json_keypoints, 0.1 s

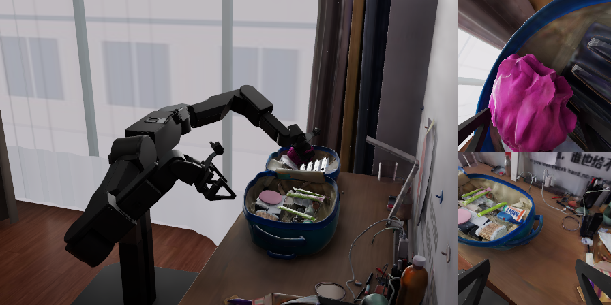R 472 -352 269, 74 40 -54, 48 -88 1, 99. L 602 502 90, 12 69 -72, 61 -62 -49, 99. Base. Camera 780 -1546 827, -23 91 -34, 97 25 0
{"right": {"points": [382.5, -400.0, 333.0, 443.5, -299.9, 268.3, 500.1, -404.6, 269.1]}, "left": {"points": [587.2, 419.2, 176.4, 637.9, 464.7, 61.1, 565.4, 538.5, 119.6]}, "base": [0.0, 0.0, 0.000]}

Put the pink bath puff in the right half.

{"right": {"points": [382.5, -399.9, 333.1, 443.6, -299.9, 268.4, 500.1, -404.5, 269.2]}, "left": {"points": [586.8, 421.8, 173.9, 637.3, 467.2, 58.3, 564.2, 541.3, 117.4]}}
